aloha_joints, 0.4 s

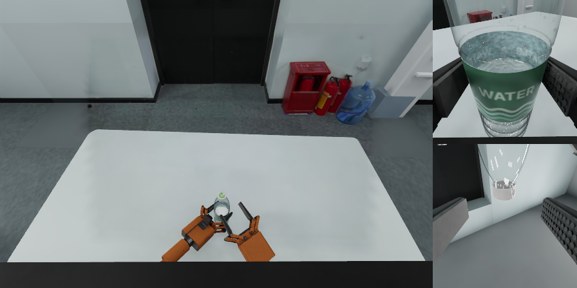R joints 80 -100 -97 -55 146 60 15, 356 -47 213, 81 53 26, -55 84 0, 72. L joints -67 -100 128 -82 26 -3 -3, 411 -30 92, 71 -64 -28, -67 -74 1, 62. Torso joints 22. Base. Camera 56 0 889, 66 0 -75, 0 -100 0
[-1.162, -1.753, 2.243, -1.436, 0.462, -0.053, -0.058, 0.85, 1.402, -1.744, -1.696, -0.959, 2.544, 1.048, 0.256, 0.99, 0.022, 0.000, 0.000, 0.000]

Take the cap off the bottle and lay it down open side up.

[-1.161, -1.750, 2.244, -1.441, 0.464, -0.040, -0.059, 0.29, 1.436, -1.801, -1.678, -0.924, 2.545, 1.024, 0.208, 0.71, 0.022, 0.000, 0.000, 0.000]
